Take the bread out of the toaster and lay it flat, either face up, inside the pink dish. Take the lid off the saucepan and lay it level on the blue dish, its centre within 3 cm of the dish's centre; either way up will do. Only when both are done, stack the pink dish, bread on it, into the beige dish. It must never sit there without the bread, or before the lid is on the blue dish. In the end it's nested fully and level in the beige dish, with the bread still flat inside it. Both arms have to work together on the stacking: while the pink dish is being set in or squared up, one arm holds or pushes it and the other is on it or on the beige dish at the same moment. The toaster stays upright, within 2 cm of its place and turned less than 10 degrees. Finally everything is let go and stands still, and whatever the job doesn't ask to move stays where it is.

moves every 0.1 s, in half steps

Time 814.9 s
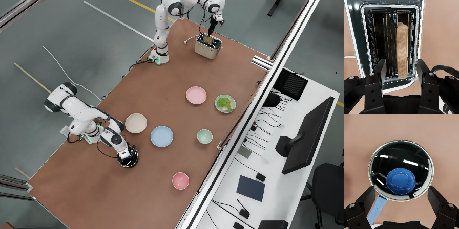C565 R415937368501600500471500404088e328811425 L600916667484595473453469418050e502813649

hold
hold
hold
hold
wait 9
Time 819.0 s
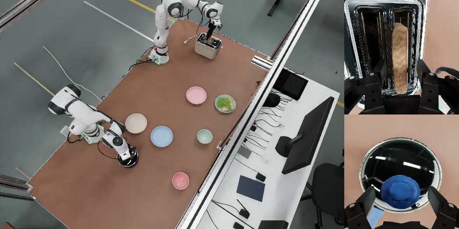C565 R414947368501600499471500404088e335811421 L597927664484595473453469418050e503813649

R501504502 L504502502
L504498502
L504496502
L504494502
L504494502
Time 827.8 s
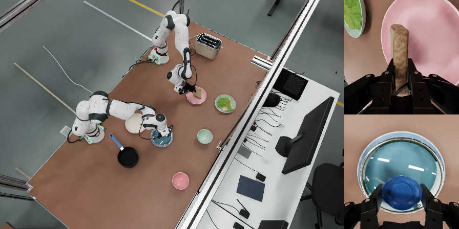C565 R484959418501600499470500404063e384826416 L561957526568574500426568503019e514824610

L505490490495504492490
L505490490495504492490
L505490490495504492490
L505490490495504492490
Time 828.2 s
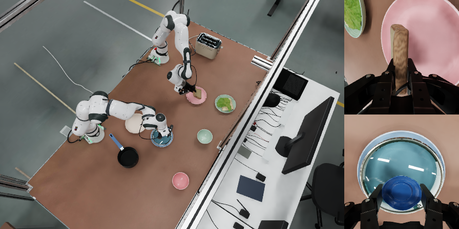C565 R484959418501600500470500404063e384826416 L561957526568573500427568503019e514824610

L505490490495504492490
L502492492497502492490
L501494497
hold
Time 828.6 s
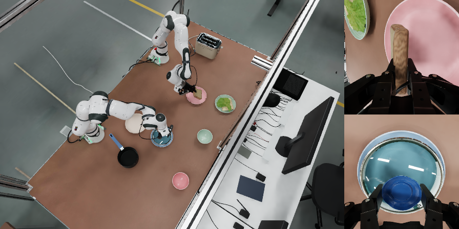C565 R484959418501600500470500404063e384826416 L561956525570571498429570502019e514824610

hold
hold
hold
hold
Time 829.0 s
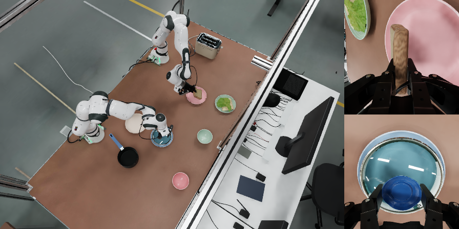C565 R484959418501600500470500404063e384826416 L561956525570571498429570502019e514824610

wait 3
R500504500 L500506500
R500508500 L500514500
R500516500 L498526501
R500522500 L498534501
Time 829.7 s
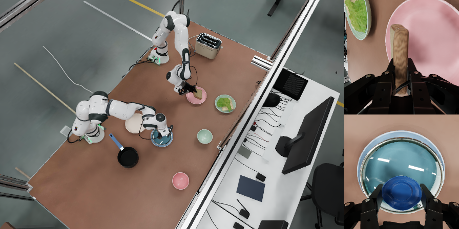C565 R484959418501600500471500404063e384826416 L562957525571570498430571502019e514824609

R500526500 L496536501
R500530500 L497534499
R501532502 L498530497
R503532501 L501526494
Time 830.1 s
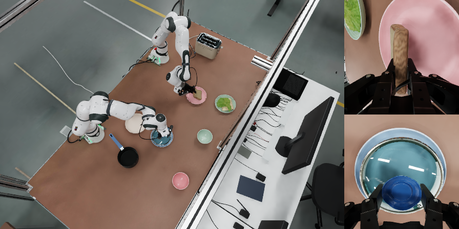C565 R483961418499600499471499404063e385827416 L561961526571570498430571502019e516826608

R506526501 L500518493
R507526500 L500518493
R510526501 L500520493
R510524501 L501516494
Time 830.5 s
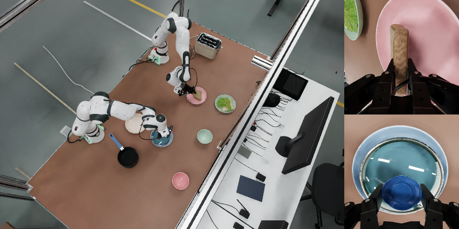C565 R483962418499600500471499404063e386828415 L561963526571570498430571502019e517828607

R510522501 L501514494
R510520501 L501510494
R510518501 L501506494
R507516500 L501506494
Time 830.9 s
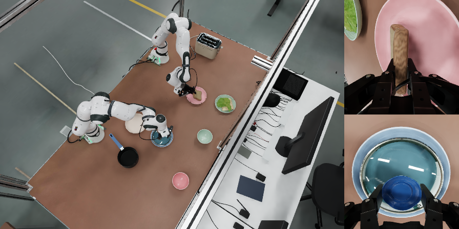C565 R483964418500600500470500404063e387828415 L561964526571570498430571502019e518828606

R503510498 L499506496
R501504497 L499506496
L499506496
R501496497 L499506496
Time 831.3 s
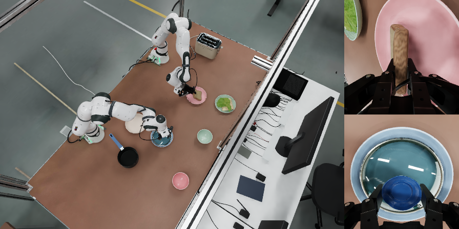C565 R484965418501600500470500405063e388829415 L561964526571570498430571502019e518828606

R501496497 L499506496
R499496498 L499506496
R499496498 L499506496
R499496498 L498506497
R499496498 L499504498
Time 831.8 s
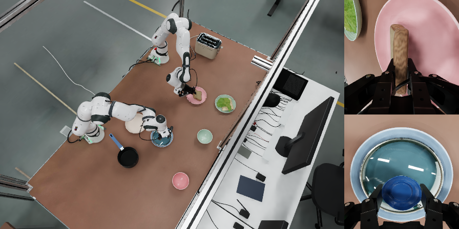C565 R484965418501600500470500405063e388829415 L562964525571570498430571502019e518829606

R499496498
R500496500
R500496500
R500496500
R500496500
R500496500
R498496501
R499496503
R498494501
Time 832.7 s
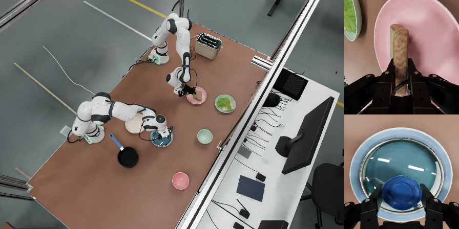C565 R484965418501600500470500404063e388829415 L562965525571571498430571502019e518829606

R500494500
R500494500
R500494500
R500494500500500500525 L499500498498502501523
R500494500500500500525 L497500499498502501523
R500494500500500500525 L497500499498502501523
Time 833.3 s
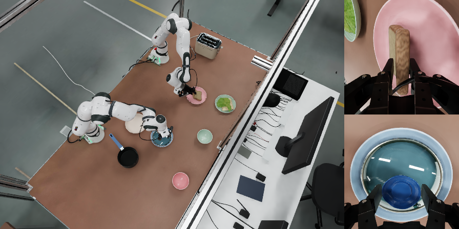C565 R484965418501600500470500404075e388829415 L561965525570571498429570502033e519829606

R499494498500500500519 L500498500500500500515
R496492501499500503507 L497502502
R493490500 L489504502
R493476500 L482506502
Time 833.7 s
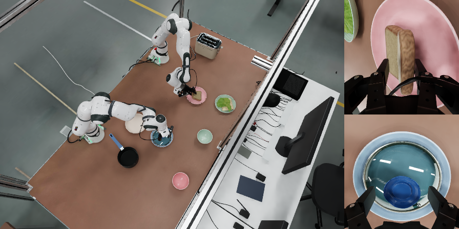C565 R485963418502600500470500404088e387828415 L560966525570572498428570503042e519829605

R491466501 L475508502
R488450500 L467490505
R487440502 L459472507
R486434504 L454454511
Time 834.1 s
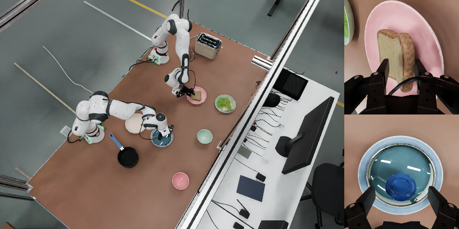C565 R486957417502600498470499404088e384826416 L556967523569572496428569503042e518829604

R486432507 L447442518501496497500
R487432509503500505500 L438436526503494508500
R486434512505500504500 L432434535504494517500
R485436514506500506500 L431444538504498528491
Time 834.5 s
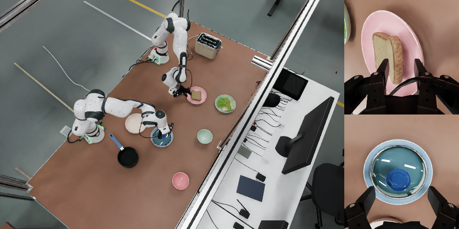C565 R486946416503600496470497405088e379823417 L546963521564577496423564502042e514827606

R487442516508500504500 L440456539505500533491
R488456518509500506500 L458468542505498530492
R488464518509500506500 L474488544506498524500
R488472518509498506500 L480504539506498520500
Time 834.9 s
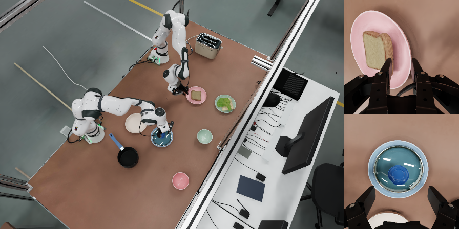C565 R485938416503600496469497405088e375820418 L540960522552586496414552502033e511822611

R489476517509498506500 L483514535505498518500
R489478517509498506500 L482516531505498516500
R489484517509498506500 L484510527505498511500
R489488517508498504500 L489512524504498509500
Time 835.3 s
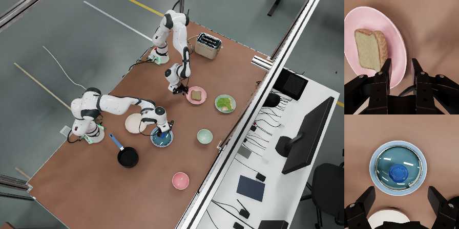C565 R485935416503600496469497405088e374820418 L539962523547588496412547503033e512822611

R489490517508496504500 L493514522504498507500
R489492517509496506500 L495516522504498507500
R487492516509496506500 L499516520503498505500
R488494515509498506500 L499510517
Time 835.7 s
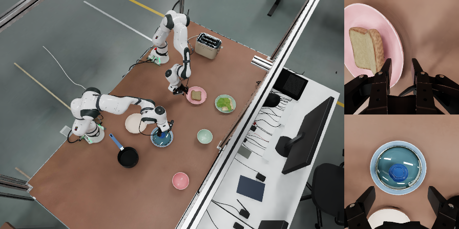C565 R485934416503600496469497405088e373819419 L539964524545589497411545502033e514823611

R489498517509496506500 L500506514
R489500517509496506500 L500500512
R489500517509496506500 L499498510
R489502517509496506500 L499496510
R491502515508496504500 L499496510
R491502515508496504500 L499496510
R491502515508496504500 L499496510
R491502515508496504500 L499496510
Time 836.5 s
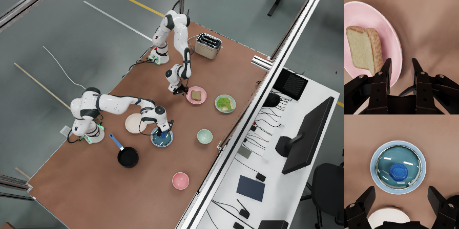C565 R485933416502600496469497405088e373819419 L539965525545589498411545502033e514824611

R491502515508496504500 L499496510
R492500513508498504500 L499496510
R494500506507498503500 L499496510
L499496510
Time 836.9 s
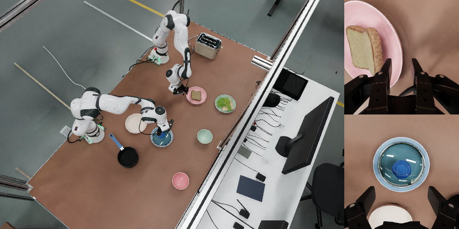C565 R484933418501600499470499405088e373819419 L539965525544590498410544502033e514824611

L498496508
L497494507
L498492504
L497492502
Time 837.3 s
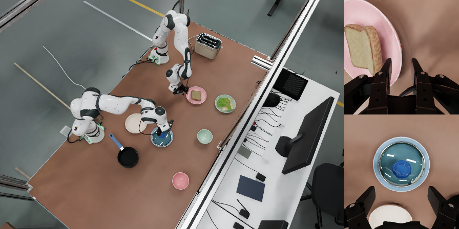C565 R484933418501600499470500405088e373819418 L539966526544590498410544503033e514824611

L498492501
L499492503
L499492503
L499492503
L499492503
L499492503
L499492503
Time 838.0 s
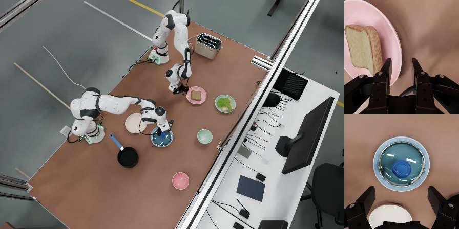C565 R484933418501600500470500405088e373819418 L539965525544590498410544503033e514823611

L499494503
L499496503
hold
hold
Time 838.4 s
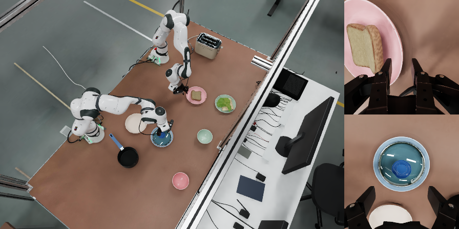C565 R484933418501600500470500405088e373819418 L539964526545590498411545503033e513823612

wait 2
L503510498
L508518497
L511526498
L515532497
L516536495
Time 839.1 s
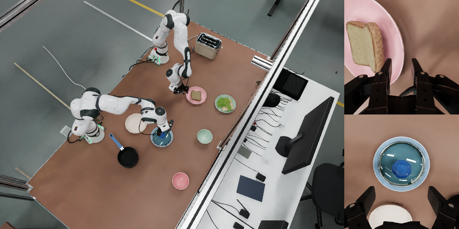C565 R484933418501600500470500405088e373819418 L540965527544590499410544502033e514823612

L513538491
L510538486
L511540483
L513538480
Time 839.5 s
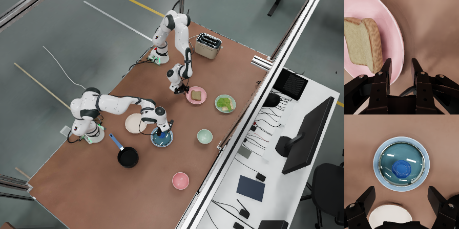C565 R484933418501600500470500405088e373819418 L541968529544590500410544503033e515824611

L511534476
L510528475
L507524471
L507520471
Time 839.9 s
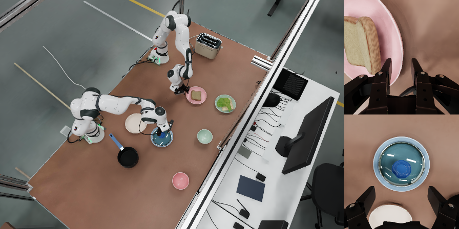C565 R484933418501600500470500405088e373819418 L541969529543590500410543503033e516825611

L507520471
L509520473
L507520474
L507520474
L507520474
L507520474
L509520473
L506520477
L503518483
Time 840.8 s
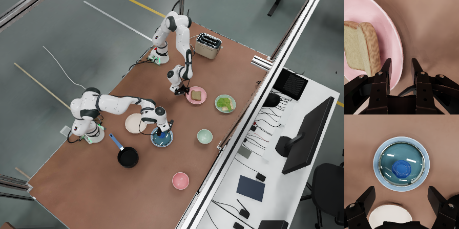C565 R484933418501600500470500405088e373819418 L542971527544590499410544502033e518826609

L504512488
L506506491
L506504491
L504502492
L504502492
L506502494
L506502494
L506502494
L506502494
